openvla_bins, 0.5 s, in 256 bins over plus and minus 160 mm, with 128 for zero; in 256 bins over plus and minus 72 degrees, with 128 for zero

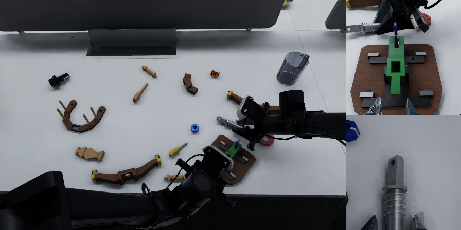R 212 37 794, -65 6 76, 47 -75 46, 34. L 121 146 666, 58 -28 76, 75 54 -37, 22. Camera 707, -3 -54 -84

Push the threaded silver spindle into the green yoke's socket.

128 127 127 128 128 128 0 128 128 128 128 128 128 68
